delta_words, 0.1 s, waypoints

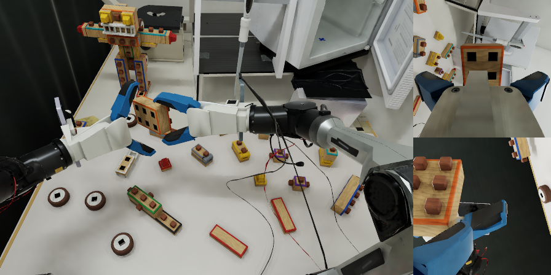R -75 449 447, -95 21 22, 14 95 -29, 87. L -112 468 472, 70 10 71, -15 -94 29, 59. Camera 705, 4 75 66, 100 -5 0

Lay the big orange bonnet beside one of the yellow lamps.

R left 2 down 7 away 5 tipaway 0 open 1 L left 1 away 1 tipaway 0 close 41
